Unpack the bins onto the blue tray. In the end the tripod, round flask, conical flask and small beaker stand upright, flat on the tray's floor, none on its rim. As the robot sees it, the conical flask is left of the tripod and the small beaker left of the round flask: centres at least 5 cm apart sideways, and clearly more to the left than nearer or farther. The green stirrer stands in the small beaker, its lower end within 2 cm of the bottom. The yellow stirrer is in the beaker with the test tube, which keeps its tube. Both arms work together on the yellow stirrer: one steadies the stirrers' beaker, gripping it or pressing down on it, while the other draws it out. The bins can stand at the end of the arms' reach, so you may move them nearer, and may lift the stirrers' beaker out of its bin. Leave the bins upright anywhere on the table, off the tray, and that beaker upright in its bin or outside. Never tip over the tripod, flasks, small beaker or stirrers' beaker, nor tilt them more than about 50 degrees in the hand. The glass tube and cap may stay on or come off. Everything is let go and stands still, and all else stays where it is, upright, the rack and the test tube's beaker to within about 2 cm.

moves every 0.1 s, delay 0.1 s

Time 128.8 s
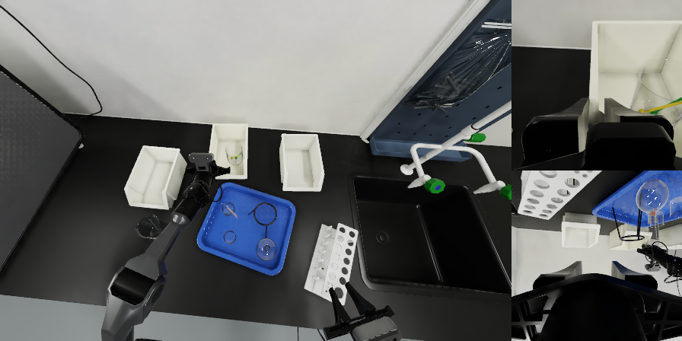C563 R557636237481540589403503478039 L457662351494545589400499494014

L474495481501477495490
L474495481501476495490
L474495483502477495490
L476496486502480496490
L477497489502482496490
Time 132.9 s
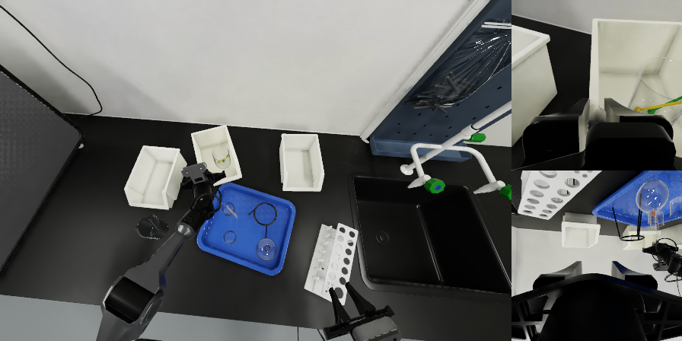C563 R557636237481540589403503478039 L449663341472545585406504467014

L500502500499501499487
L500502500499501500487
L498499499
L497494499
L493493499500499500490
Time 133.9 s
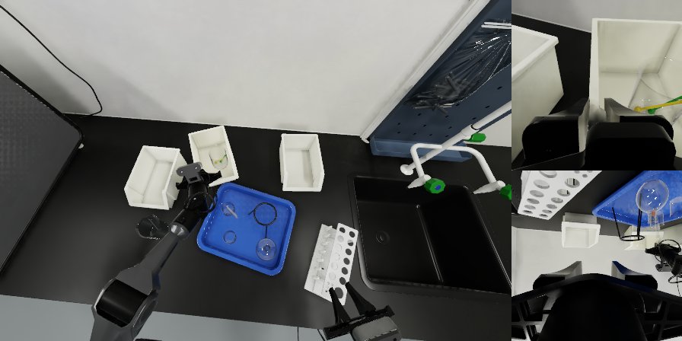C563 R557636237481540589403503478039 L444663341472547584406503467014

L485497501501497500490
L486498501502497500490
L487498501502497500490
L487500501501497499490
L487502501501496499490
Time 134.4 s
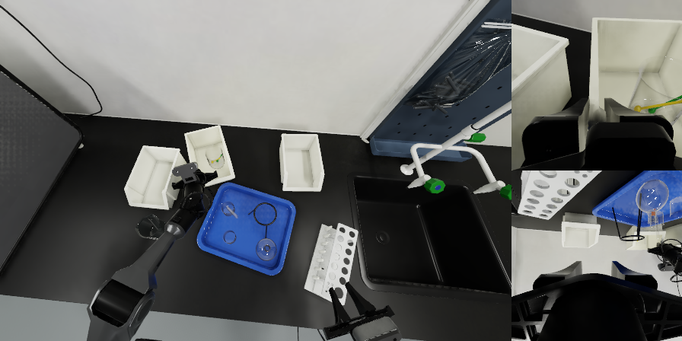C563 R557636237481540589403503478039 L441663341472546584406503467014

L488502500501496499490
L490501500501496499490
L491501500501497499490
L491501500501497499490
L491501500500497499490
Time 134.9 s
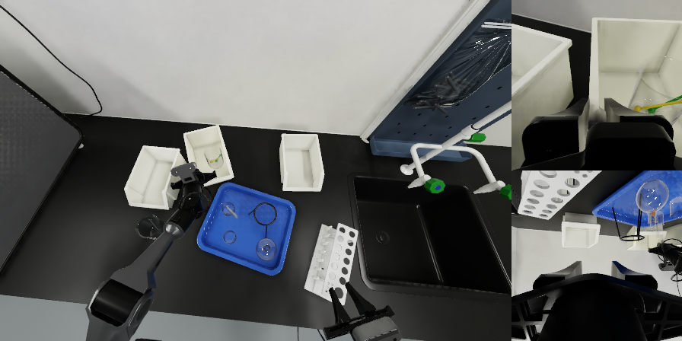C563 R557636237481540589403503478039 L440663341472546585406503467014

L491501500500496499527
L492501500500497500527
L495501499500497500520
hold
L504501500
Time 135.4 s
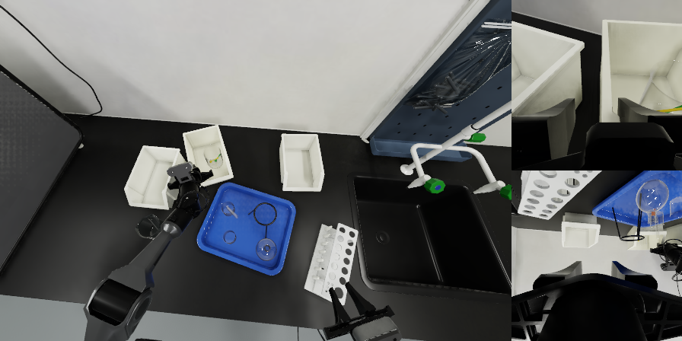C563 R557636237481540589403503478039 L436663341469545583407504463039

L504501500
L504501500
L503502500
L503502500
L502501500
hold
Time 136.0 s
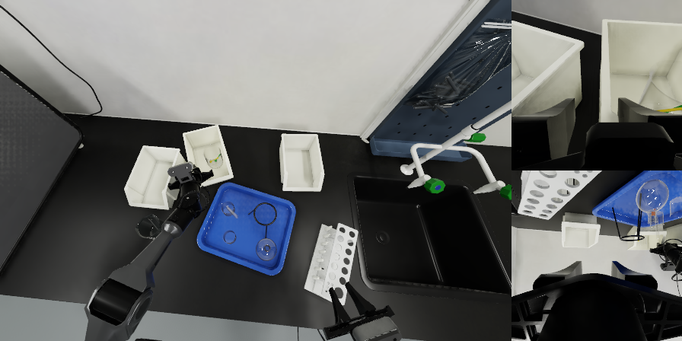C563 R557636237481540589403503478039 L437663341469545583407504463039

hold
hold
L503494495
L505487489
L504474493499503500500
L501463499499505500500
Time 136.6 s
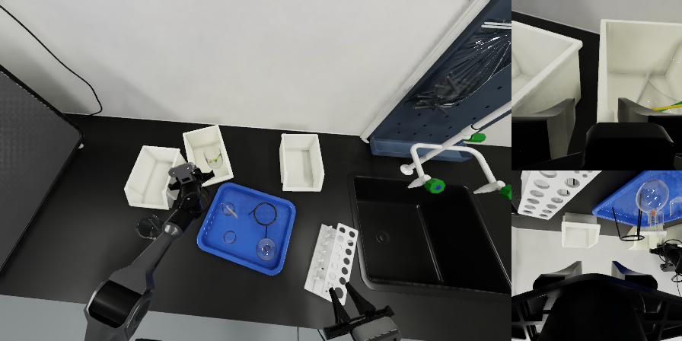C563 R557636237481540589403503478039 L438660339469546583407503464039

L493464513499508500486
L486468525500510500486
L483475530500511499493
L484481534500513499495
L488485534500513499495
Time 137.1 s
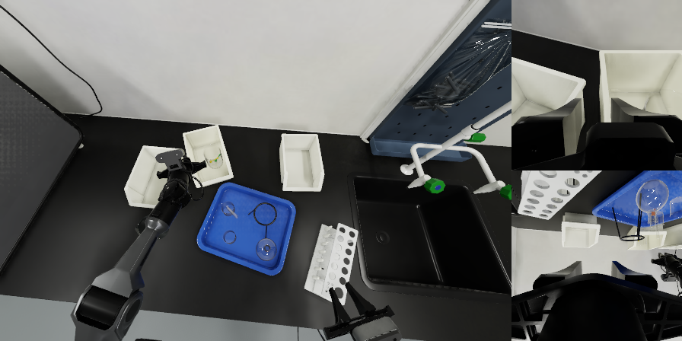C563 R557636237481540589403503478039 L432649347476549584404501472025

L492485533502513499500
L496485526503511498500
L498484523504509498500
L499482521506508498500
L500480520507508498500
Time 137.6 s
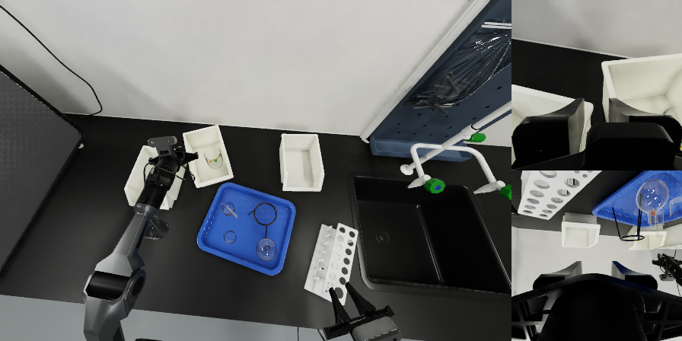C563 R557636237481540589403503478039 L427649356484554583402498482022

L500479518508507497500
L500478517508506497500
L501477516508505497500
L501476516509505497500
L501475516509505497500
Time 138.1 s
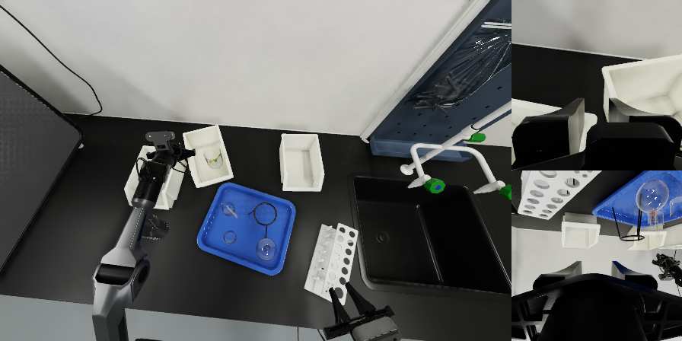C563 R557636237481540589403503478039 L426650359488556582401498487022

L500475515510504497500
L501475512510503496500
L503475511510503496500
L504475510511502496500
L504475510511502497500
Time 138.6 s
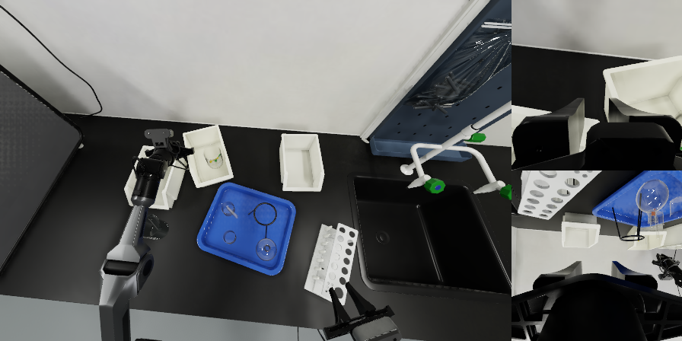C563 R557636237481540589403503478039 L425650361490557581401498489022

L504474510511502497500
L504472510512502497500
L504474510511502497500
L503479508509502497500
L502484506507501498500
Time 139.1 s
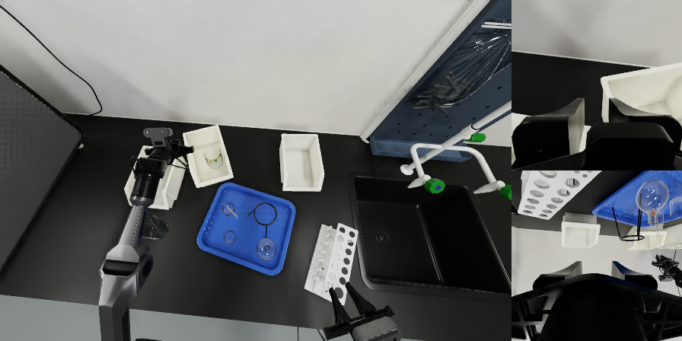C563 R557636237481540589403503478039 L425647362492553584401500490022

L501489504505501499500
L501494502
hold
hold
L500502500
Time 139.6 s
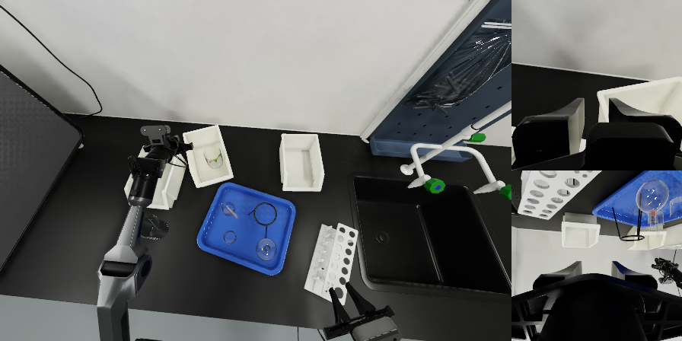C563 R557636237481540589403503478039 L426643363493549587400502491022

hold
hold
L514506499
L528512498500501500500
L527511499
L535511500501502500500
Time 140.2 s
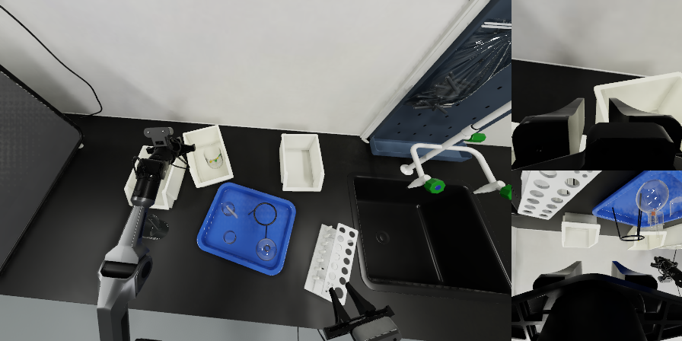C563 R557636237481540589403503478039 L430647363493550586400502491022

L537512500501502500500
L533515500
L532522501500502501500
L528526503
L524526503
